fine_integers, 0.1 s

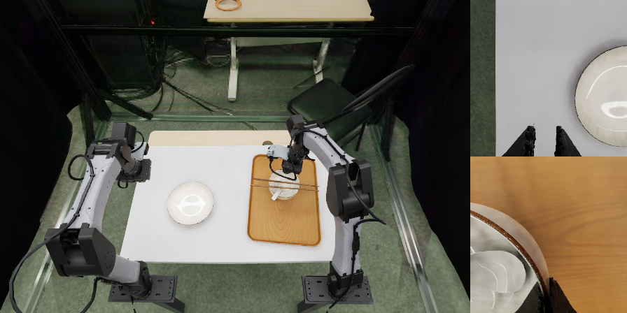R 396 -179 89, 0 19 -98, 96 -26 -6, 5. L 309 319 200, 26 1 -97, 2 -100 -1, 17. Camera -142 -13 979, 56 3 -83, 1 -100 -3
39587,-17906,8905,-23724,-18044,-1690,519,30907,31858,19960,-31049,-265,-4055,1660

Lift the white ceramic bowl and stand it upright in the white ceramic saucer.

38897,-18179,10291,-23769,-18056,-1581,142,30918,31843,19953,-31051,-276,-4058,1604
